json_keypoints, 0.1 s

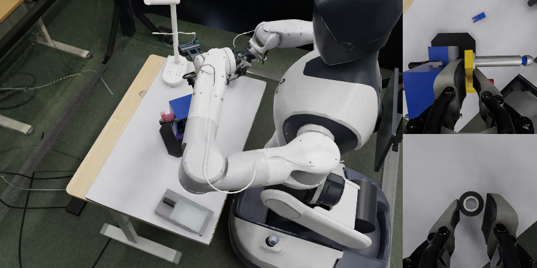R 371 -290 64, 48 58 -66, 79 -62 3, 28. L 409 -11 316, 37 -38 -85, -72 -69 -1, 7. Camera 110 743 1244, 19 -51 -84, -94 -35 0
{"right": {"points": [313.7, -359.4, 142.9, 352.6, -275.4, 62.9, 390.2, -304.9, 64.6]}, "left": {"points": [364.6, 34.5, 417.9, 399.4, -20.3, 316.1, 418.9, -1.8, 316.4]}}

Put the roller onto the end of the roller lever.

{"right": {"points": [312.5, -358.1, 143.3, 362.6, -282.2, 64.3, 378.3, -294.5, 65.0]}, "left": {"points": [364.7, 34.5, 417.9, 401.9, -18.0, 316.2, 416.4, -4.2, 316.3]}}
